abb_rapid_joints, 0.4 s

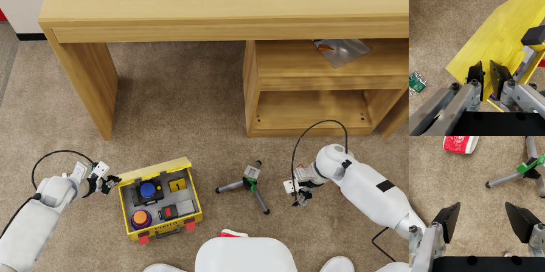R joints 8 29 -55 94 7 -13 -70, 416 -244 289, -6 26 -96, 97 25 1, 61. L joints 32 -3 18 -97 -63 27 27, 470 378 342, 43 -37 -82, -62 -78 3, 14. Camera -8 50 1581, 47 1 -88, 0 -100 -1
T_ROB_R: MoveAbsJ [8.3,29.3,-55.0,94.2,7.1,-13.4,-69.8], vmax, fine, tool0;
T_ROB_R: g_MoveTo 60.7;
T_ROB_L: MoveAbsJ [32.1,-3.1,17.7,-97.0,-62.5,26.6,27.5], vmax, fine, tool0;
T_ROB_L: g_MoveTo 13.7;

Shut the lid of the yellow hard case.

T_ROB_R: g_MoveTo 60.3;
T_ROB_L: MoveAbsJ [36.2,-0.2,20.7,-107.7,-78.9,31.5,5.7], vmax, fine, tool0;
T_ROB_L: g_MoveTo 14.3;
